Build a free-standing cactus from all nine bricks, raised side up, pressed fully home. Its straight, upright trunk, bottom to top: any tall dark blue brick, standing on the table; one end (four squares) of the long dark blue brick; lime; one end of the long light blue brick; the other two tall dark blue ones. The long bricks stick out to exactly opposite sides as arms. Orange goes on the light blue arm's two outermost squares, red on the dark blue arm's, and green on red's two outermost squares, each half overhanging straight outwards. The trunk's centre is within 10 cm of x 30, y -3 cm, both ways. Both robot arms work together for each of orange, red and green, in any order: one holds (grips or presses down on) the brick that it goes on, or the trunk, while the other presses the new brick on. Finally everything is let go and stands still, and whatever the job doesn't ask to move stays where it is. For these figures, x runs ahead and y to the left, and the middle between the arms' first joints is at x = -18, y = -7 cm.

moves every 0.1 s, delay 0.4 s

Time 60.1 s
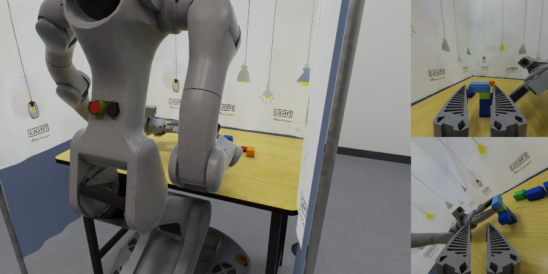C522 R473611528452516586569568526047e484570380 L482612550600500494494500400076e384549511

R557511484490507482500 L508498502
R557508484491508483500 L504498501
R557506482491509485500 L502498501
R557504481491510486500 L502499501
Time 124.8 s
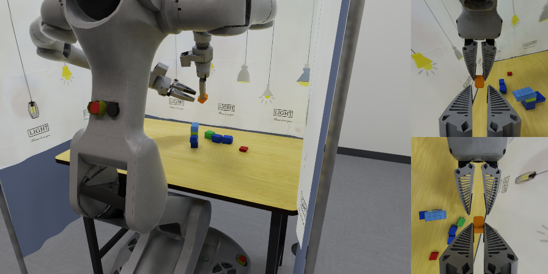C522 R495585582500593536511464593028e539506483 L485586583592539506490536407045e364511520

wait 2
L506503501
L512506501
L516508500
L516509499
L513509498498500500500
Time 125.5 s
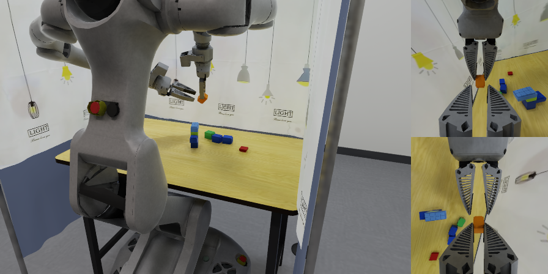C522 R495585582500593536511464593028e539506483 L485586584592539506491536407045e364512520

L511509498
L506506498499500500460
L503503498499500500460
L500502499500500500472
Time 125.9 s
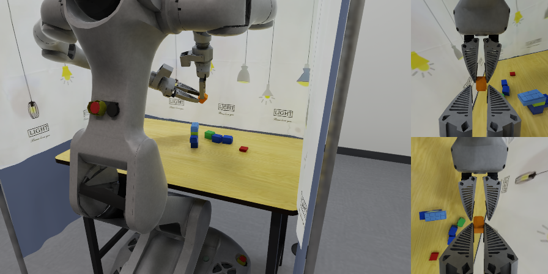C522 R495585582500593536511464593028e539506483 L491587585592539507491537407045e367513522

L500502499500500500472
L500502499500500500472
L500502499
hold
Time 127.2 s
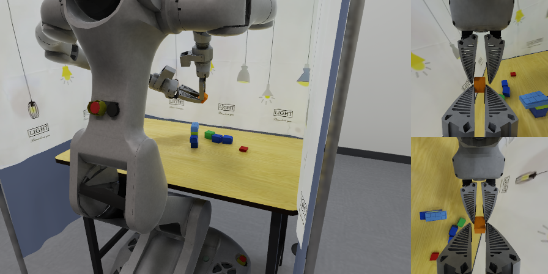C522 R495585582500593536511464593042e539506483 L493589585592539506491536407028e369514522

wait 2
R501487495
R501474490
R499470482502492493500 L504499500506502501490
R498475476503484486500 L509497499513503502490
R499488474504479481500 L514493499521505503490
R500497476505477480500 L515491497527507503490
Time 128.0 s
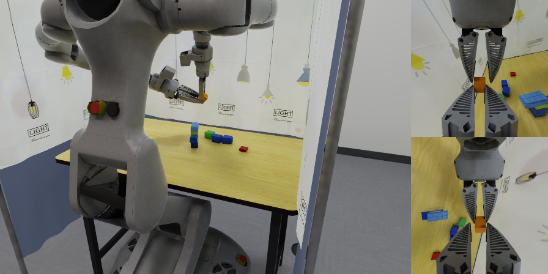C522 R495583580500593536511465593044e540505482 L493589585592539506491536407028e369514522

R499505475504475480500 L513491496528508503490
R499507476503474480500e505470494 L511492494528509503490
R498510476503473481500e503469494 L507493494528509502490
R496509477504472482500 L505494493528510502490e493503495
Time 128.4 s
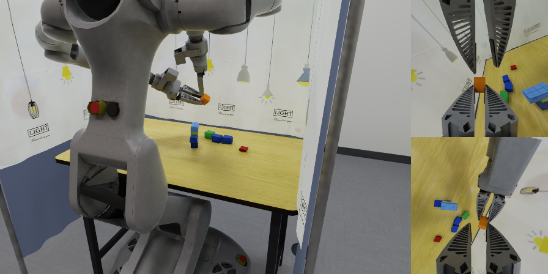C522 R494578570509591539484462591044e544495481 L496590584590542510483555418028e369513522

R495512473503472483500 L502496493527510502490
R494514470502472483500 L500501491526510502490
R491515469502472484500 L498500492527511502490
R489516467502471485500 L497497494527511501490
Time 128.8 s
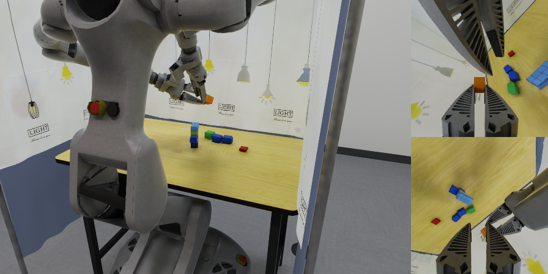C522 R494583561517587546449468580044e546487479 L499589582590542515472579445028e367512522

R488519466501470486500 L496496495527511501490
R487520466501470487500 L495497496527512501490
R488525479501474490500 L494496496527512501490
R490530492501479492500 L494496497526511501490
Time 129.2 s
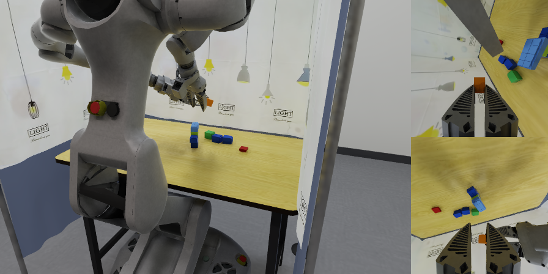C522 R491591547516581557414483548044e545478478 L499590578591539517462592491028e365513520

R496524502501489495500 L494495495526512500490
R498517505500496498500 L494495494526512500490e493505494
R499508504 L493496492526512500490e493506493
R501503501 L492500488526513500490
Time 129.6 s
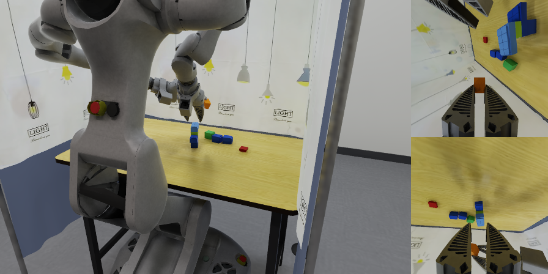C522 R487600537506578562401497513044e540473479 L497590576592535515462586534028e363513519

L492499487526514500490
L492497487526514499490
L491498485526514498490
L490500483526514498490
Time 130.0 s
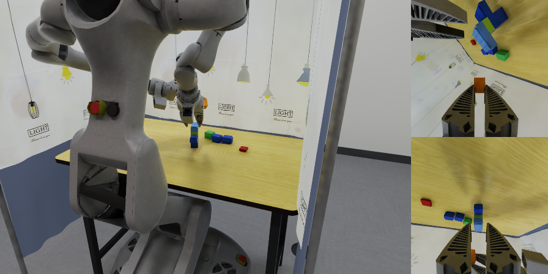C522 R486606539504578563400499507044e537476481 L494589573594531511470565570028e360514517

L489504480525514498490
L488506477525514497490
L490514482518510497490
L494521487511507497490
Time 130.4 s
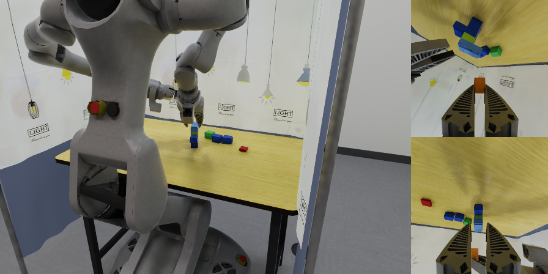C522 R486606539504578563400500507044e537476481 L491589567596529502488533593028e359516515

L498520493505503498490e507520498
L500515496e505515498
L500509495
L500503497
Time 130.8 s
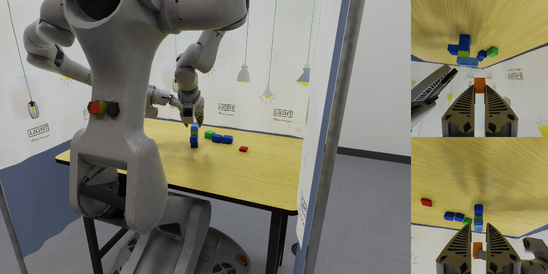C522 R486606538504578563400500506044e537476481 L487594560596526495504504600028e360519514

L501498499
L501498499
L501498499
L501498499
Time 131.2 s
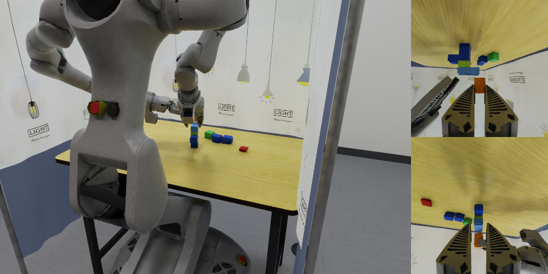C522 R486606538504578563400500506044e537476481 L486599559597526494505501600028e362524514

L500498499
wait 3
R500506505
R500511509
R500516509501500500500
R499517508
R498515507
R498513506
R499509501500500500460
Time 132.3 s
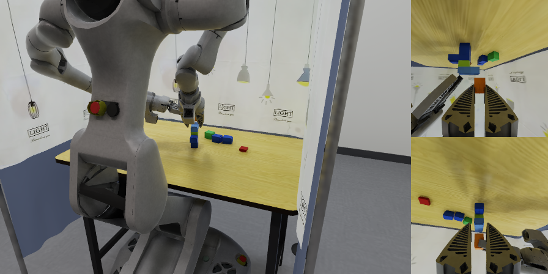C522 R487608542504577564400500506044e537477482 L486599558597525494506501600028e362524514

R498505498500500500460
R498503497500500500470
R499503497499500500470
R499503497499500500470
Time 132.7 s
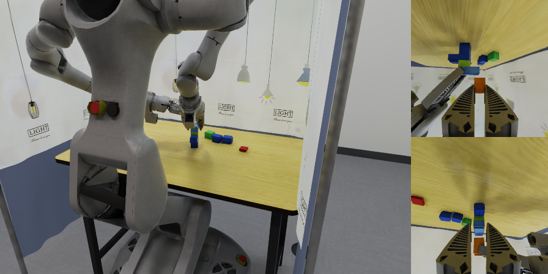C522 R487612545504576565400500506038e536482483 L486599558597525494506501600028e362524514

R499503497
R499502497
R499502497
R499502497
R499502497
R499502497
R499502497
R499502497
R499502497
R499502497
R500502497
R500502497
R499502498
R499502498 L500502500501500501490
R499502497 L500504500501499502490
R499502497 L500505501
R500502497 L500506501
R500502497 L500506501
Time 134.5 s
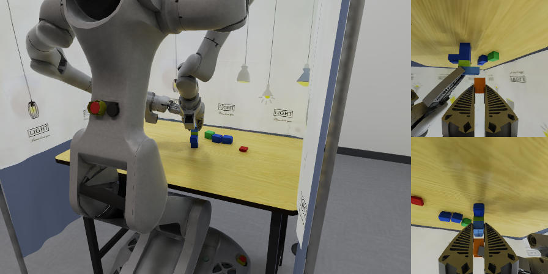C522 R487613546504576565400500506032e535482483 L486599558597525494506501600028e362524514

R499502498 L500505500
R499502498 L499505500
R499502497 L499505500
R499502497 L500505500
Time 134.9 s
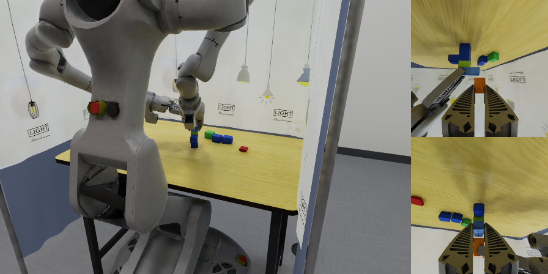C522 R487613546504576565400500506032e535482483 L487600558596526495505500600028e361524514

R500502497 L500505499
R500502497 L500504499
R499502498 L499504500
R499502498 L499503500
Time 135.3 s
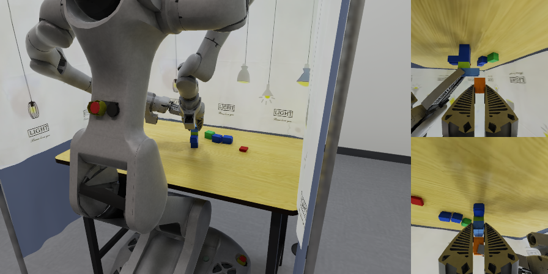C522 R487613546504576565400500506032e535482483 L487600558596526495505500600028e361524514

R499502497 L500503500
R499502497 L500502500
R500502497
R500502497
R499502498
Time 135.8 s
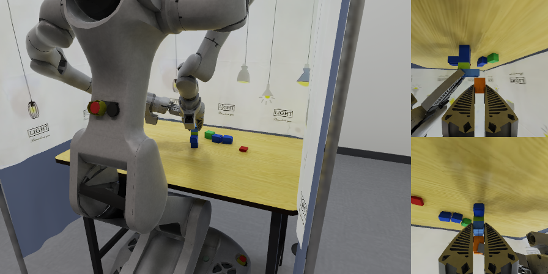C522 R487613546504576565400500506032e535482483 L487601558596527495505500600028e362525514

R499502498
R499502497
R499502497
R500502497
R500502497
R499502498 L500502500
R499502498 L500503499
R499502497 L500503499
R499502497 L499504499
R499502497 L499504499
R499502497 L499504499
R499502497 L499504499
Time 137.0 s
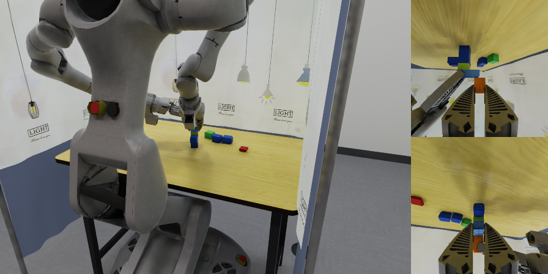C522 R487613546504576565400500506032e535482483 L487601558596527495505500600028e362525514

R499502497 L499504499
R499502497 L499503499
R499502497 L499503499
R499502497 L499504499
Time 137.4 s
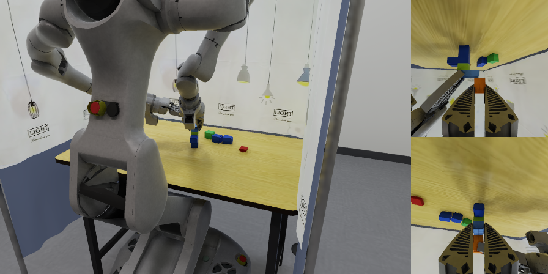C522 R487613546504576565400500506032e535482483 L487601559596526495505500600028e362525514

R499502497 L499504499
R499502497 L499503499
R499502497 L499503499
R499502497 L498504499
R499502497 L498503499
R499502497 L499503499
R499502497 L499504499
R499502497 L499505499
R499502497 L499505499
R499502497 L498504499
R499502497 L498504499
R499502497 L498504499
R498502497 L498504499
R498502497 L498504499
R499502497 L498504499
R499502497 L498504499
R499502497 L498504499
R499502497 L498504499
R499502497 L498504499
R499502497 L498504499
R499502497 L498504499
R499502497 L498502499
R499502497 L498500499
R499502497 L499500499
R499502497 L499498499
R499502497
R499502497
R499502497
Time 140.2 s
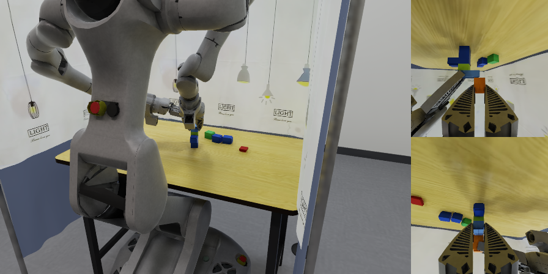C522 R487613546504576565400500506032e535482483 L487602558596526495505500600028e362525514

R500502497
R500502497
R499502497
R499502497
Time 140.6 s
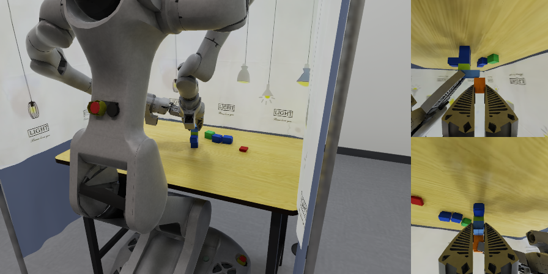C522 R487613546504576565400500506032e535482483 L486601558596527495505500600028e362525514

R500502497
R500502497
R499502497
R499502497
R500502497
R500502497
R499502497 L500500501
R499502497 L501499501
R500502497
R500502497 L501500502
R499502497
R499502497 L501501501
R500502497
R500502497 L500501500
R499502497 L500502500
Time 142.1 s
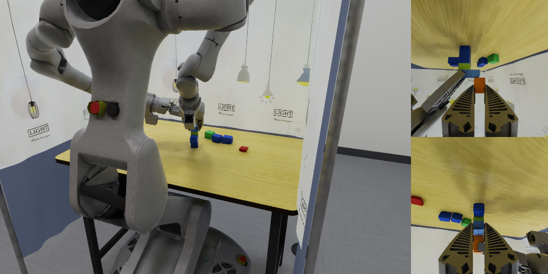C522 R487613546504576565400500506032e535482483 L487601558596527495505500600028e362525514

R499502497
R499502497
R499502497
R499502497
R499502497
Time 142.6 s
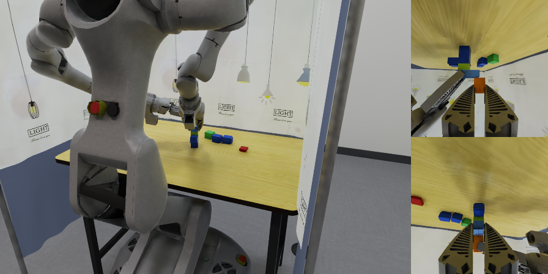C522 R487613546504576565400500506032e535482483 L487602558596527495505500600028e362525514

R499502497
R499502497
R499502497
R499502497
R499502497
R499502497
R499502497
R499502497
R499502497
R499502497 L500501500
R499502497
R499502497 L500502500
R499502497 L500503500
R499502497 L500503500
R499502497 L500502500
R499502497 L499502500
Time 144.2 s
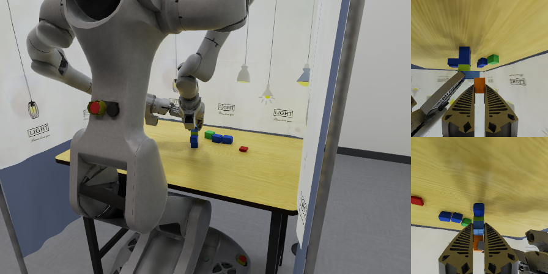C522 R487613546504576565400500506032e535482483 L487602558596527495505500600028e362526514

R499502497 L499502500
R499502497 L499502500
R499502497 L499502500
R499502497
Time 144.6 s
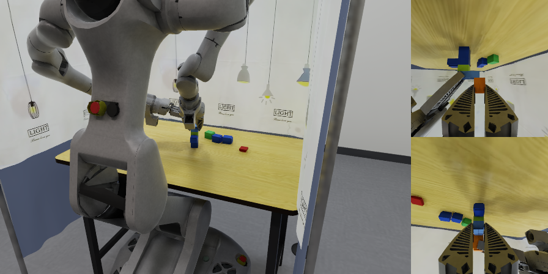C522 R487613546504576565400500506032e535482483 L487602559596526495505500600028e363526514

R499502497
R499502497
R499502497
R499502497
R499502497
R499502497
R499502497499500500516 L500501500500500500517
R499502497499500500516 L500500500500500500517
R499502497499500500515 L500500500500500500516
hold
R498490491 L486495501
R498481483 L472491502
R501468484501494498500 L479479514499504502500
R501462486501489496500 L494469526499508504500
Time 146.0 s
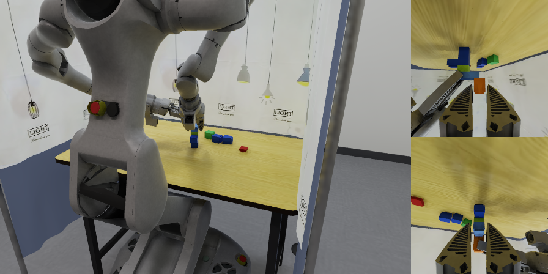C522 R487613545505576564400501506046e535482483 L487603559596526495505500600043e362526514

R509458491499483493500 L525468525499513509500
R516455495498479491500 L549475513499517514500
R511450508497492500500 L556484500501519519500
R501448516496505509500 L551493492503518523500
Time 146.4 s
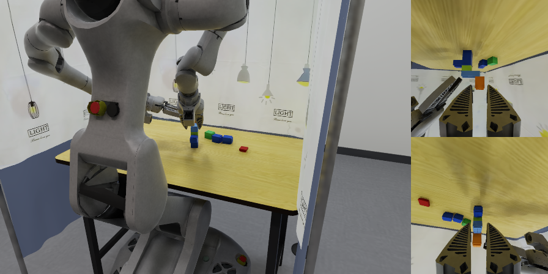C522 R485608538503577563400501503046e536477482 L479601559596528492508502600043e360523514

R491456521497511514500 L541498493508516524500
R489466519499512514500 L535495500512515524500
R490478514500510510500 L524506500513512525500
R492485511500507507500 L521506505516511525500
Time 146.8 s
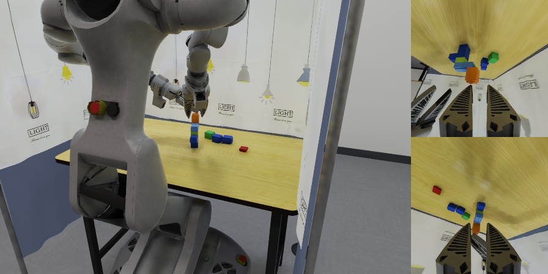C522 R487591534493581558401503484046e542454468 L493598562580551469530510595043e381513527

R497492507500503503500 L515515506518510524500
R500497503 L512520506520510524500
R500498502 L514525506519508519500
R500498502 L518529503516507514500e558504473
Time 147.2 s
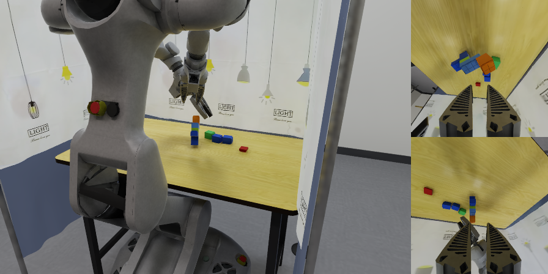C522 R483580540488581557401487498046e549452461 L502604560549580466543511590043e410495532

R500498502 L512525499508504507500e539508480
R500498502 L513512496503503501500
R500498502 L506505498
R500498502 L502503498
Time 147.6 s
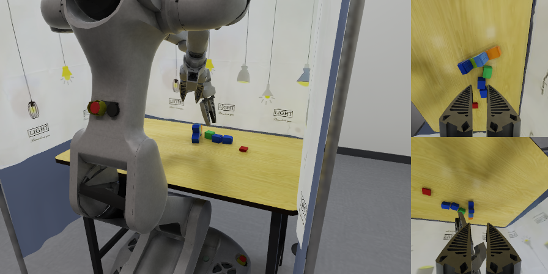C522 R483579540487582557401485499046e549452460 L505615564518597486551503586043e432491526

hold
hold
hold
hold
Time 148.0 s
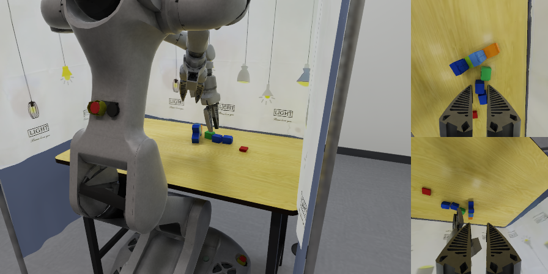C522 R483579541487581557401485499046e549452460 L508620563514598490553501585043e441493522

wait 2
R504509508497501497500 L493496507500499500500
R507519516493502493500 L487492515501499501500
R510532525489503490500 L476485526502498501500
R511539531486503489500 L469480532503498500500
R508539533485503492500 L463478534503498500500
R505537531486503495500 L463478533503498500500e480479507
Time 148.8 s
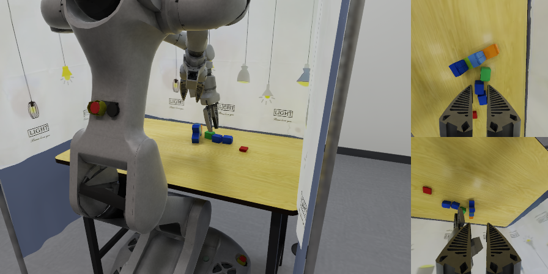C522 R484580544490583555401488501046e547453463 L507620565514598490553501585043e440493522

R502535529488503498500 L461478529e480479505
R499535528489503501500 L463475526
R498538523492502502500e485558520 L459477519
R498542518495501502500 L454480513499500499500
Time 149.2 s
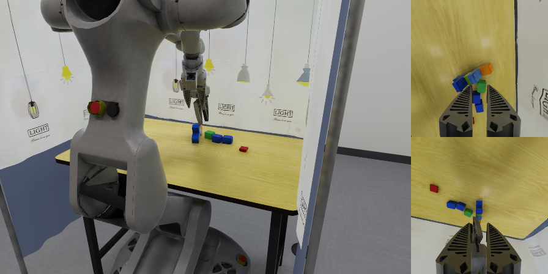C522 R488592558504592540400501508046e536464476 L494614576513599493551499586043e432487526

R501535508497500500500 L460485504498501499500
R501526501 L465489498497502499500e478483500
R502515498 L476493493497502499500e487486499
R503509498 L489492494
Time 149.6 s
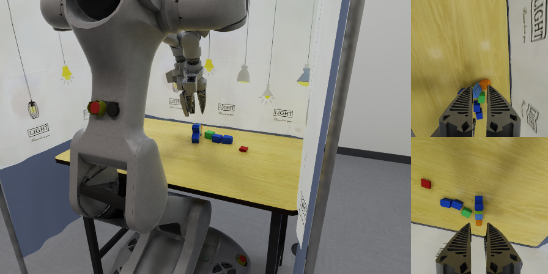C522 R489603570504596529401500512046e529482485 L477607584514599495551498586043e423480528

R504505498e503507500 L497495496
R504505498e503507500 L499497499
R502505497 L501498501
R502504497 L500498501
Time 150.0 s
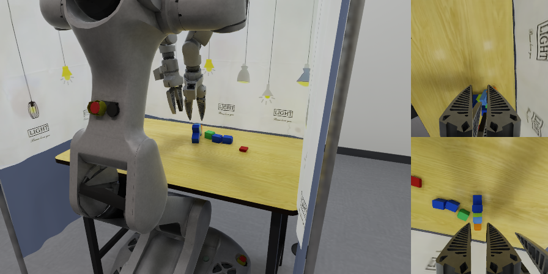C522 R488610572503596528401500512046e526491487 L464604583514599491553501585043e414475529

R502503498 L500498501
R501503499
R501502499
hold
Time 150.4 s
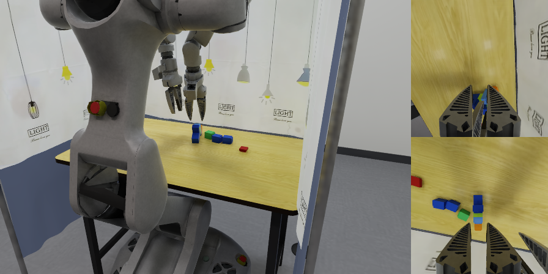C522 R488610572504596528401500512046e527492487 L464604582514599490553501585043e413473529

hold
hold
hold
hold
